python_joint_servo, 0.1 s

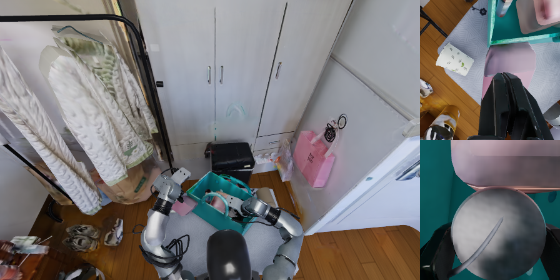R joints -87 -52 55 -4 63 73 27, 306 -68 99, 18 36 -92, 88 -48 -2, 62. L joints -139 58 -104 32 -54 74 -75, 338 168 260, 24 -29 -93, -67 -74 6, 0. Camera -68 68 1039, 67 -3 -74, -4 -100 1
right.servo_j([-1.521, -0.913, 0.965, -0.067, 1.096, 1.279, 0.464])
right.gripper.move(0.062)
left.servo_j([-2.425, 1.005, -1.808, 0.565, -0.935, 1.298, -1.300])
left.gripper.move(0.000)

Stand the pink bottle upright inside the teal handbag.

right.servo_j([-1.522, -0.899, 0.969, -0.060, 1.097, 1.294, 0.441])
right.gripper.move(0.021)
